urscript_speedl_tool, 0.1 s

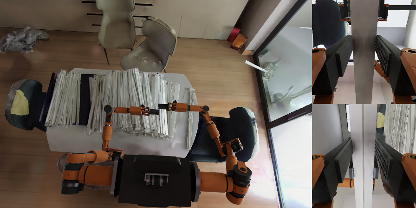R 49 1162 455, -100 0 6, 0 100 -1, 31. L 27 1162 411, 100 0 -5, 0 -100 1, 32. Camera 1463, 2 93 38, 100 -2 0

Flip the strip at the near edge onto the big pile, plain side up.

speedl(in_tool([0.000, 0.000, 0.000, 0.00, 0.00, 0.00]), a=5) # right
rq_move(164) # right
speedl(in_tool([0.000, 0.000, 0.000, 0.00, 0.00, 0.00]), a=5) # left
rq_move(165) # left
